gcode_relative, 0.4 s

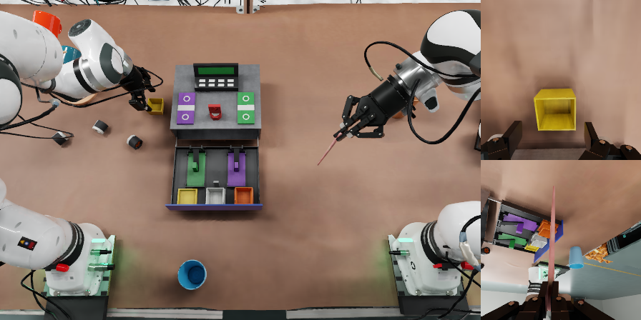R 237 -221 319, -38 68 -63, -87 -50 -1, 7. L 498 347 66, -2 -25 -97, 100 -6 0, 75. Camera -99 22 1033, 36 1 -93, 0 -100 -1

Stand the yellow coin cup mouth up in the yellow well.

T1 G91 G1 X0.0 Y0.0 Z0.0 A0.0 B0.0 C0.0 S0.0
T2 G91 G1 X0.3 Y0.5 Z-0.3 A0.3 B0.0 C-0.1 S74.0
